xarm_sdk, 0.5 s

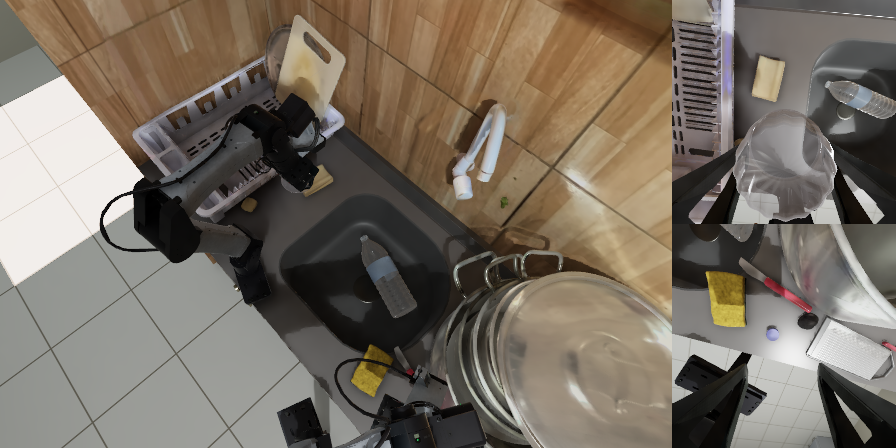R 197 -250 302, 18 4 -98, 64 -76 8, 74. L 193 338 332, 24 14 -96, 44 -90 -2, 76. Camera 76 -189 1110, 18 42 -89, 92 -39 0
right.set_servo_cartesian([197.3, -249.5, 302.3, 175.1, -9.3, 40.9])
right.set_gripper_position(639)
left.set_servo_cartesian([192.6, 338.3, 332.1, -178.7, -15.8, 25.7])
left.set_gripper_position(662)

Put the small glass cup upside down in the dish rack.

right.set_servo_cartesian([188.7, -245.2, 263.3, 175.5, -4.8, 53.2])
right.set_gripper_position(588)
left.set_servo_cartesian([179.8, 402.4, 345.6, -177.8, -17.8, 34.1])
left.set_gripper_position(619)
